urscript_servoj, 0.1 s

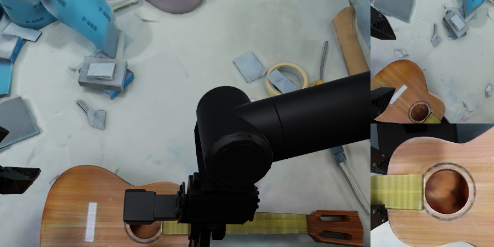R joints -86 -19 101 -113 -112 70 -35, 260 11 43, 0 9 -100, 100 -7 0, 45. L joints -117 84 -91 -133 100 83 -5, 339 269 250, 24 -29 -93, -77 -64 0, 79. Camera 133 39 781, 42 -3 -91, -6 -100 0
servoj([-1.5029, -0.3333, 1.7695, -1.9809, -1.9631, 1.2283, -0.6055]) # right
rq_move(150) # right
servoj([-2.0409, 1.4724, -1.5962, -2.3167, 1.7476, 1.4417, -0.0941]) # left
rq_move(67) # left

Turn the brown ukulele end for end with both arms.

servoj([-1.4989, -0.3298, 1.7766, -1.9819, -1.9487, 1.2231, -0.5985]) # right
rq_move(255) # right
rq_move(66) # left
